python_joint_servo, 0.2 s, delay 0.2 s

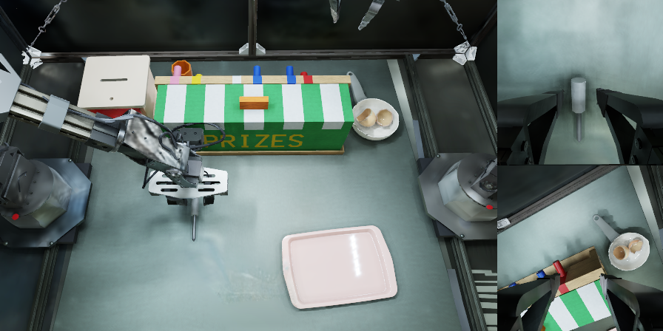R joints -48 9 -15 0 94 69, 299 -193 242, 1 1 -100, -45 -89 -1, 45. L joints -3 9 31 6 49 -97, -6 134 28, 7 0 -100, -1 -100 0, 34. Camera -289 26 770, 44 -1 -90, -2 -100 1
right.servo_j([-0.842, 0.161, -0.258, -0.001, 1.642, 1.212])
right.gripper.move(0.045)
left.servo_j([-0.044, 0.162, 0.535, 0.100, 0.864, -1.687])
left.gripper.move(0.034)

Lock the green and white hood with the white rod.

left.servo_j([-0.043, 0.202, 0.553, 0.106, 0.806, -1.693])
